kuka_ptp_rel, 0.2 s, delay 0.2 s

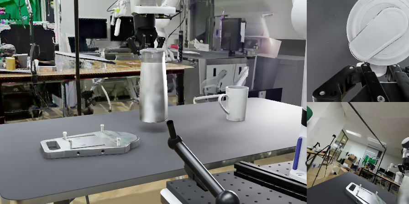R joints 23 31 -10 -84 9 102 10, 617 182 228, -22 -1 -97, -1 100 0, 27. Camera -591 623 338, 92 -35 -19, -36 -93 0

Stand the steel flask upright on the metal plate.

GRIP(0.3)
